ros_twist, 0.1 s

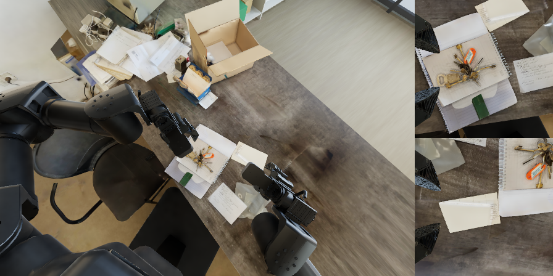R 420 -151 159, 35 19 -92, 94 -10 34, 50. L 361 150 191, 3 -25 -97, -90 42 -13, 52. Camera 251 -11 813, 26 17 -95, 53 -85 0

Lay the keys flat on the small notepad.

finished: true
